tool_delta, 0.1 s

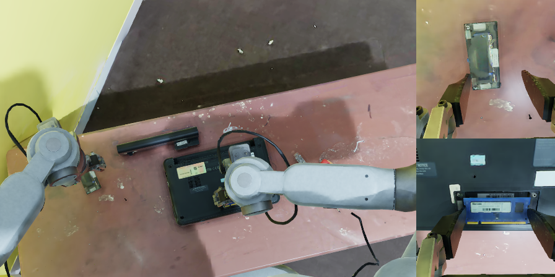R 69 1194 143, 0 100 0, 97 0 23, 67. L -291 1195 199, 0 100 0, 91 0 42, 53. Camera 1238, 0 97 24, 100 0 0

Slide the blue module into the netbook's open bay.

R499501504500500500489 L502491519500500499499
